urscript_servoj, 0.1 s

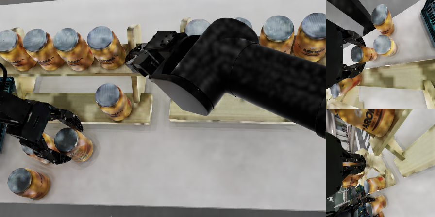R joints -67 -29 90 -79 113 -25 1, 554 22 153, 43 58 -69, -80 60 0, 0. L joints -78 49 -114 -93 -160 -15 43, 379 182 75, -11 -32 -94, 96 -28 -1, 64. Camera 158 -192 853, 35 19 -92, 4 -98 -19
servoj([-1.1642, -0.5076, 1.5727, -1.3840, 1.9736, -0.4327, 0.0177]) # right
rq_move(255) # right
servoj([-1.3609, 0.8545, -1.9901, -1.6219, -2.7839, -0.2550, 0.7499]) # left
rq_move(86) # left

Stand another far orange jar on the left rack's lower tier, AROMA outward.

servoj([-1.1629, -0.5029, 1.5826, -1.3783, 1.9721, -0.4506, 0.0154]) # right
servoj([-1.3975, 0.9041, -1.9693, -1.7283, -2.7344, -0.3526, 0.7308]) # left
rq_move(119) # left
